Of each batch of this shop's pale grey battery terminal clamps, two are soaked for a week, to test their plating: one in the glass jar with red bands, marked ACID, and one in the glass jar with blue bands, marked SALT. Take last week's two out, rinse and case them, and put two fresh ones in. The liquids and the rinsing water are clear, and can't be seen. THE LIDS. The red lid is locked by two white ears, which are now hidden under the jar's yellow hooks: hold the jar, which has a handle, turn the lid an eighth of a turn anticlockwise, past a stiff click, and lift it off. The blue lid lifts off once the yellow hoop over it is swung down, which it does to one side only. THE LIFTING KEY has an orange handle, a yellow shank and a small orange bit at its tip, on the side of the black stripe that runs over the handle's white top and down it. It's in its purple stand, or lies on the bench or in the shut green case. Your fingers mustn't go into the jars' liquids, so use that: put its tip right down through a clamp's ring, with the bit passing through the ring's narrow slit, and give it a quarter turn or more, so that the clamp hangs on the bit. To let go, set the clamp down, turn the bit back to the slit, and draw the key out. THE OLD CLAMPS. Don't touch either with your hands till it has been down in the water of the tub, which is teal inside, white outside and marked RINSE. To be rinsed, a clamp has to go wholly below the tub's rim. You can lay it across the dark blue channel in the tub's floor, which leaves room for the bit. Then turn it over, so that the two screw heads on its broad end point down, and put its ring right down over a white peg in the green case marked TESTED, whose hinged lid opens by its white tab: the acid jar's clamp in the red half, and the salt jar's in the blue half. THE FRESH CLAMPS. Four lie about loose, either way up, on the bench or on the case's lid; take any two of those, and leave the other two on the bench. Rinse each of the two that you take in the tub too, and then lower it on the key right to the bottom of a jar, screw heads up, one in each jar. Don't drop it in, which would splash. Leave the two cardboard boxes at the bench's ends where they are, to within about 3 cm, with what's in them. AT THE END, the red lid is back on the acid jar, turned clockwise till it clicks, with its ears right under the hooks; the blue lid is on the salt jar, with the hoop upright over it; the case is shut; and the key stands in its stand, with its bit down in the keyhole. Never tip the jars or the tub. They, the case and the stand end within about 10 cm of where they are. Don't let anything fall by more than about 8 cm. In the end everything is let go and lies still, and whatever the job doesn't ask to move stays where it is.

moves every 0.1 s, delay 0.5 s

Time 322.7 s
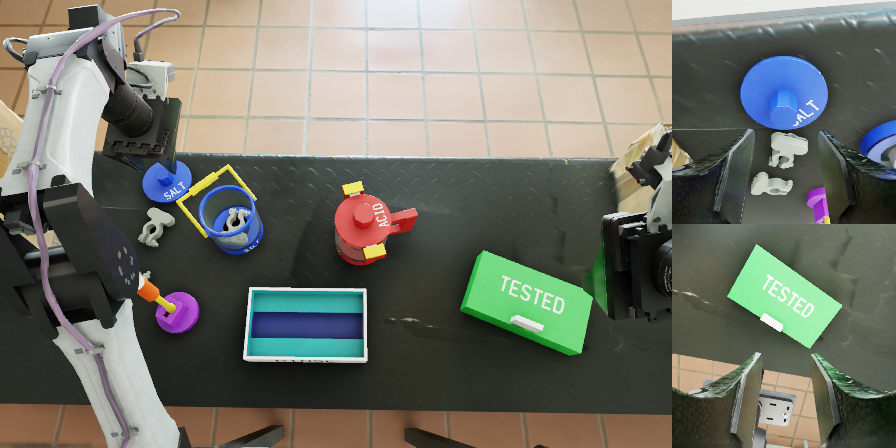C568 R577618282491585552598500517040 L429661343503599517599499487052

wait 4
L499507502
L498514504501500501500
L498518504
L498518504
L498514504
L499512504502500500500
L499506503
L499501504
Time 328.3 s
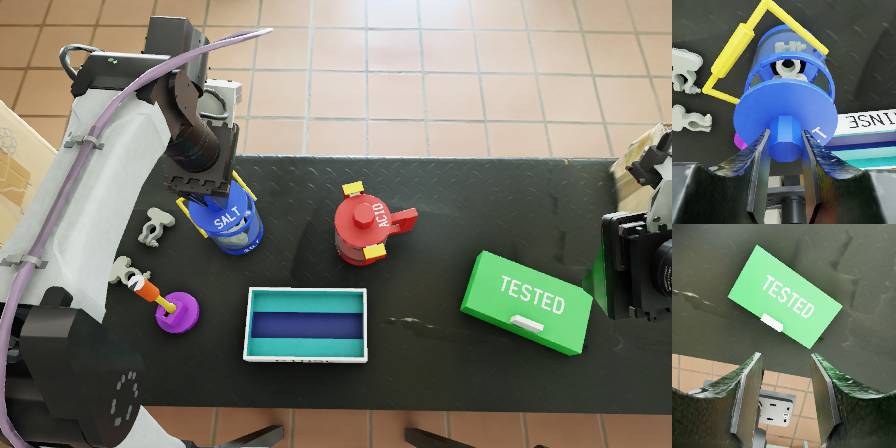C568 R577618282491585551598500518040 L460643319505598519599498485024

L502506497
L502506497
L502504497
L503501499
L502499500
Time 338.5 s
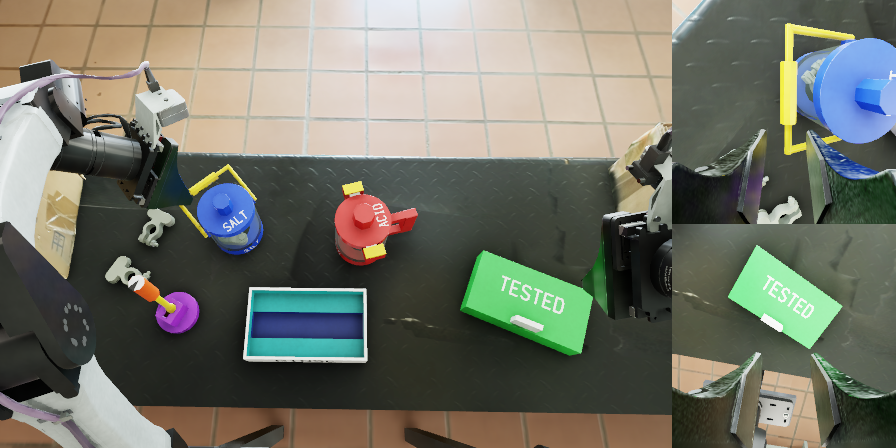C568 R577618282491585552598500518040 L446652326562575522561471426032

L500503500
L500503500
L500503500
L500503500
L500503500
L500502500
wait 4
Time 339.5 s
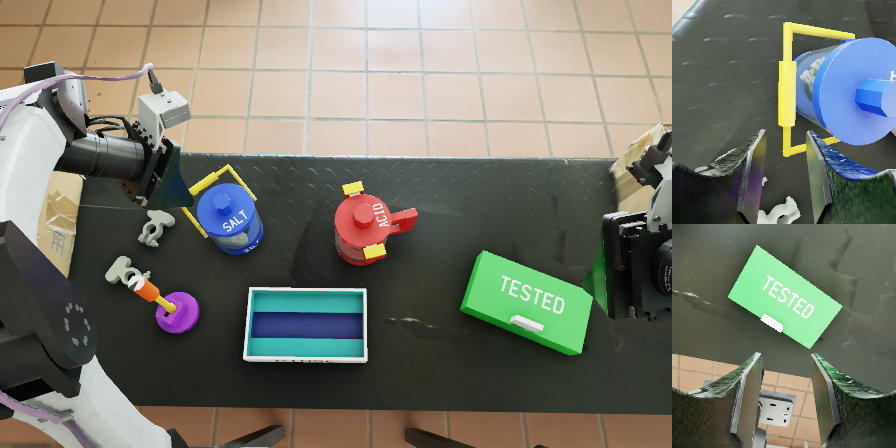C568 R577618282491585552598500518040 L446653326562575522561470427032

L500500500500500500474
L500500500500500500474
L500500500500500500486
hold
hold
hold
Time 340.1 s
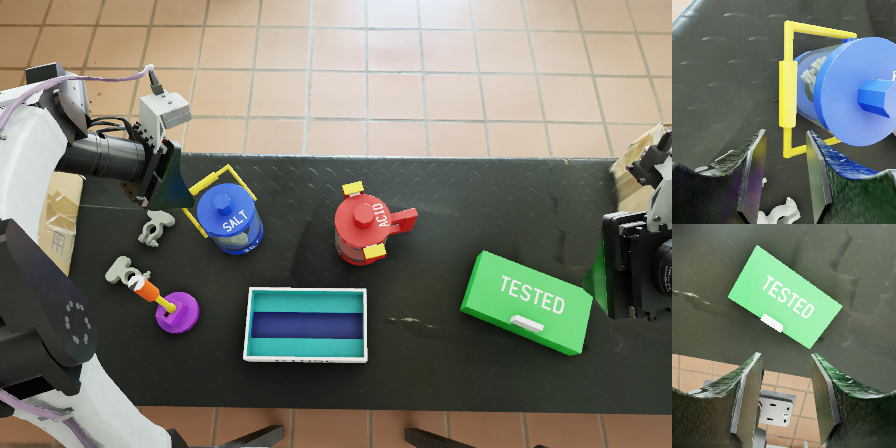C568 R577618282491585552598500518040 L446653326562575521561470427020

L498497504507500506507
L497494508514499512500
L498488506520499517500
L500475504524499520500
L502469502525499520500
L503469501524499520500
L503471500524499519500
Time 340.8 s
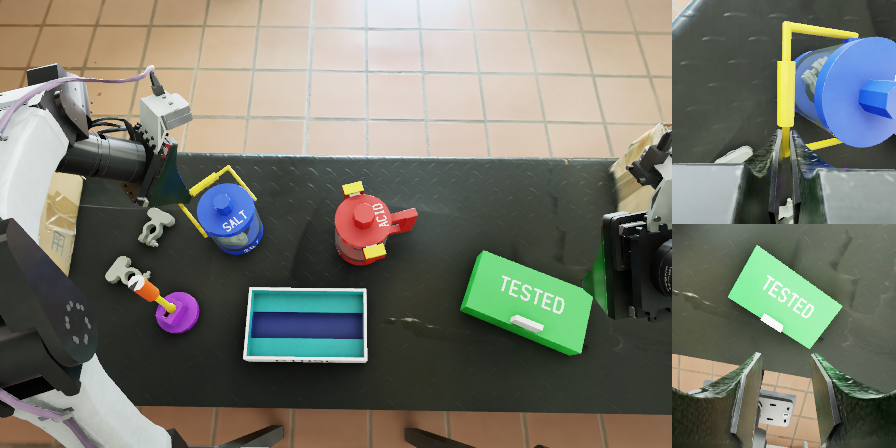C568 R577618282491585552598500518040 L446656326559577525563476426006

L504472499524498518500
L504473498524498518500
L505474497524498518500
L505475497524498518500
L505476495524498518500
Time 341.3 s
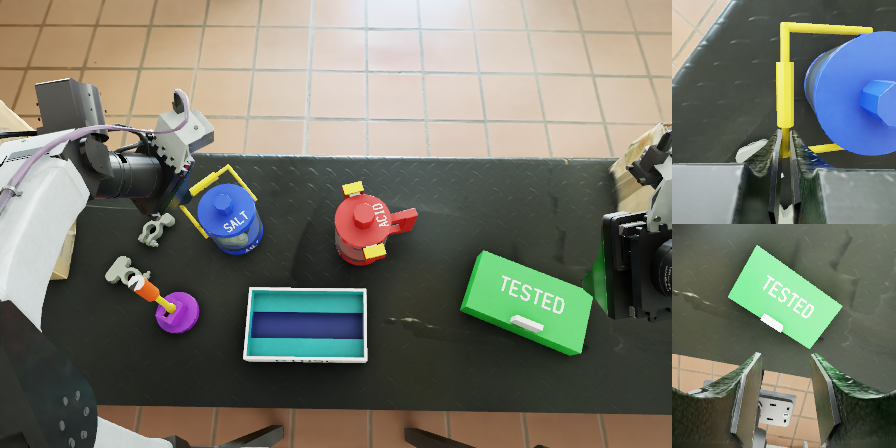C568 R577618282491585552598500518040 L447651325541580544563510423006

L506477495524498518500
L507477494524499518500
L508479494524499518500
L508480493525500518500
L509483491524500517500
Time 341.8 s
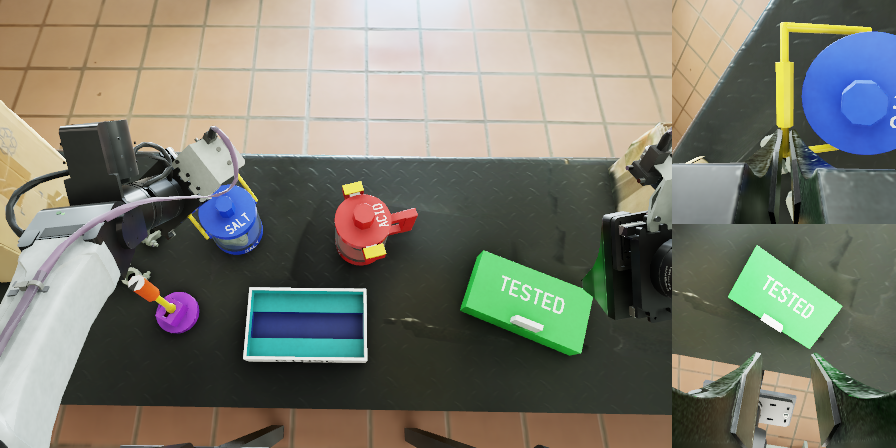C568 R577618282491585552598500518040 L449646322522573565558544431006

L510486490523500517500
L512492489518502514500
L513499488514503512500
L510499492509503507500
L508500494505503504500
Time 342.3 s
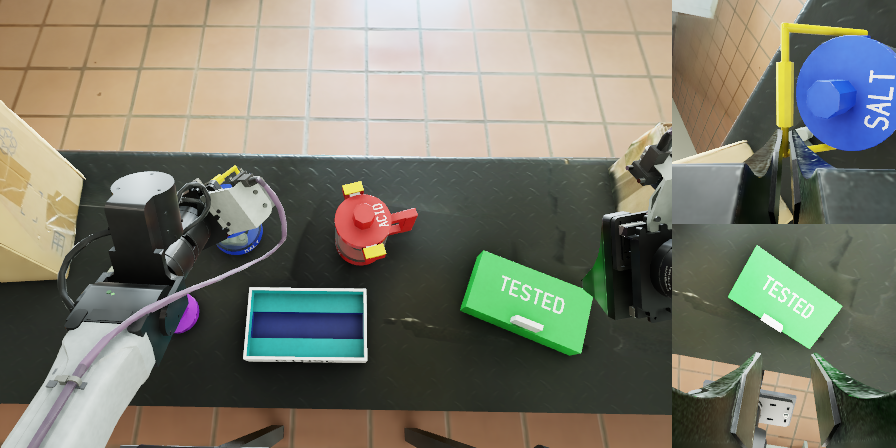C568 R577618282491585552598500518040 L453642317505553585543575450006

L506500496501503501500
L506501497500503501500
L506501497500503500500
L505501497500503500500
L505501497500503500500
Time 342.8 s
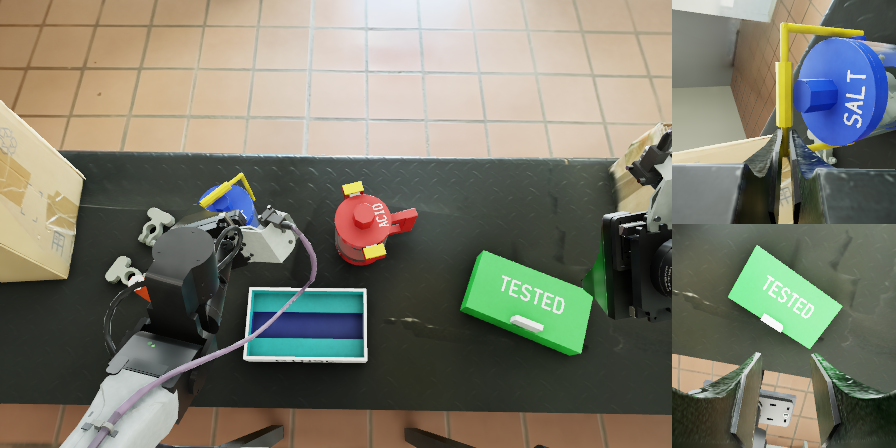C568 R577618282491585552598500518040 L455642315499541591533586462006

L505501497500503500500
L504501498
L503501499
L502501500
L502501500
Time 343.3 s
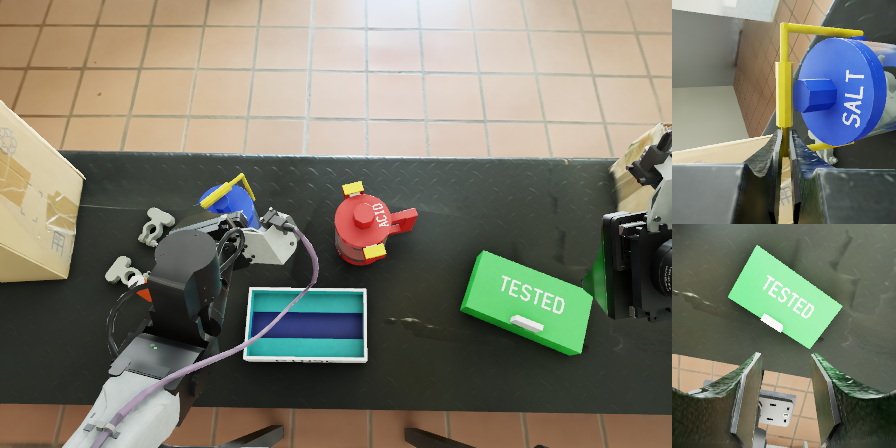C568 R577618282491585552598500518040 L456642314499541591532587462006

L502501500
L502501500
L502501500
hold
hold
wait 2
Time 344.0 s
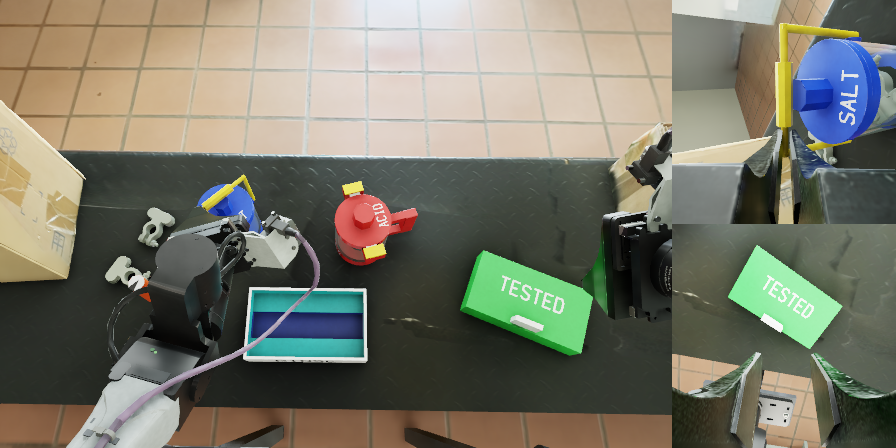C568 R577618282491585552598500518040 L456642314500540592531587462006

R500500500500500500540 L500501500500500500535
R500500500500500500540 L500501500500500500535
R500500500500500500532 L496497501501498500522
R500500500500500500508 L494490505504496500500
R500500500500500500505 L494490504503496500500
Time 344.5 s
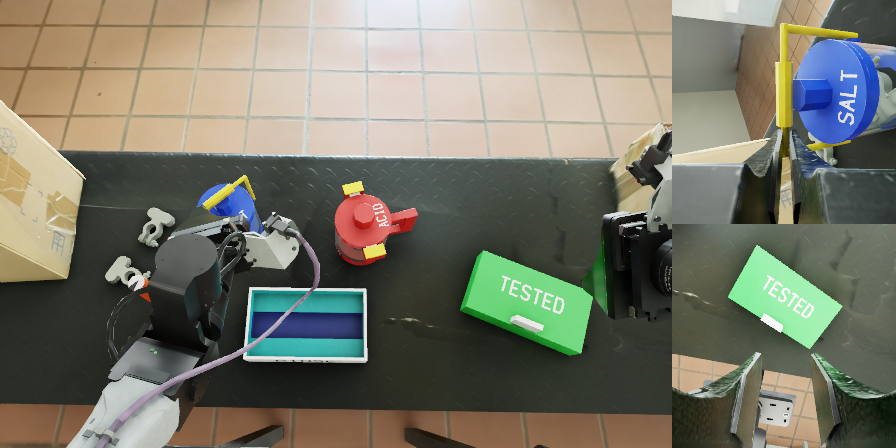C568 R577618282491585552598500518040 L457642314501540592531587462006

L494490504503496500500
L494491504503496500500
L495491504503496500500
L495491493501496501500
L494491482499495501500
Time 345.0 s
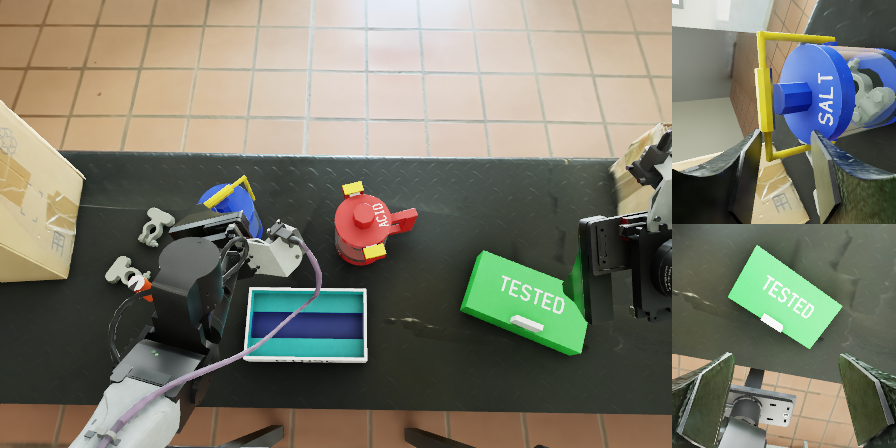C568 R577618282491585552598500518086 L458644312505543590530585457040

L497487473499496501500
L499485467499497501500
L499486466497497502500
L497488465495496502500
L499487466494496500500
L501482466494497497500
L496485470489492489500
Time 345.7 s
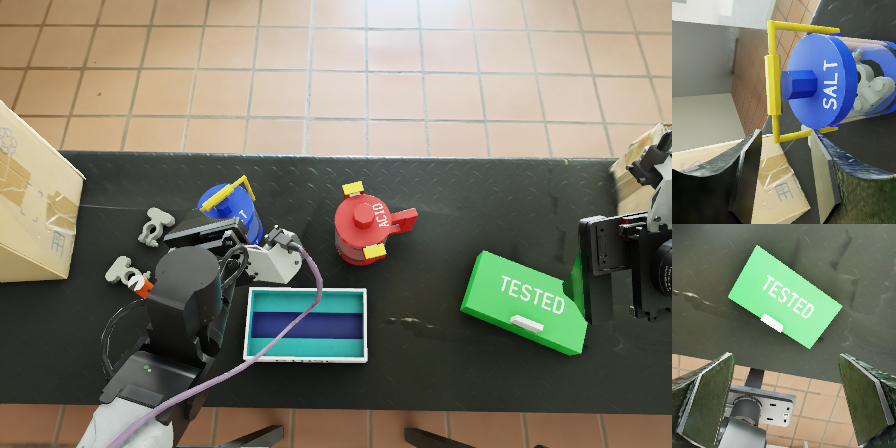C568 R577618282491585552598500518086 L459638306504541591531586460040

L489489474483487483500
L483493478477481477500
L481499478473479473500
L483504476470479470500
L487505474470479467500
